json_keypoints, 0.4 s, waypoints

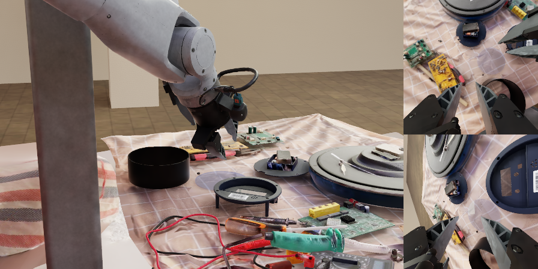R 287 8 79, 42 39 -82, -54 -62 -57, 45. L 236 132 102, 33 -8 -94, -38 -92 -5, 27. Camera 40 -1045 431, 17 94 -29, 98 -18 0
{"right": {"points": [237.3, -39.1, 178.0, 304.9, 27.7, 97.9, 269.8, -12.5, 61.0]}, "left": {"points": [197.2, 142.0, 214.7, 227.4, 110.2, 100.6, 245.4, 153.9, 103.0]}}

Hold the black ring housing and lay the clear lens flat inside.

{"right": {"points": [252.5, -6.6, 150.7, 319.7, 61.1, 71.1, 282.0, 24.0, 34.0]}, "left": {"points": [139.5, 129.0, 209.3, 168.4, 97.2, 94.9, 186.3, 139.8, 96.9]}}
